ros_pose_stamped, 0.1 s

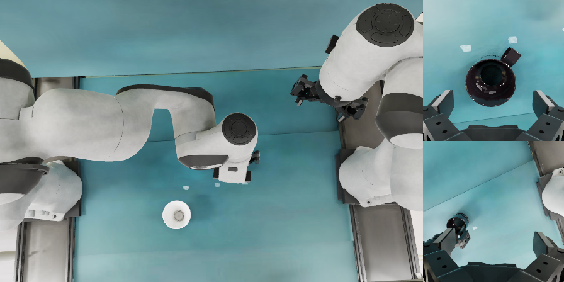R 100 -244 401, -2 -1 -100, -43 -90 2, 85. L 49 -63 123, 0 -1 -100, 15 99 -1, 85. Camera -157 6 1180, 24 -1 -97, -4 -100 0
right_pose: {position: {x: 0.0997, y: -0.2443, z: 0.4006}, orientation: {x: 0.975, y: -0.220, z: -0.010, w: 0.006}}
right_gripper: {position: 0.0849}
left_pose: {position: {x: 0.0490, y: -0.0634, z: 0.1230}, orientation: {x: 0.074, y: 0.997, z: -0.005, w: 0.002}}
left_gripper: {position: 0.0850}

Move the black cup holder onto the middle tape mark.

right_pose: {position: {x: 0.0997, y: -0.2444, z: 0.4008}, orientation: {x: 0.975, y: -0.220, z: -0.011, w: 0.007}}
left_pose: {position: {x: 0.0494, y: -0.0734, z: 0.1067}, orientation: {x: 0.078, y: 0.997, z: -0.007, w: -0.003}}
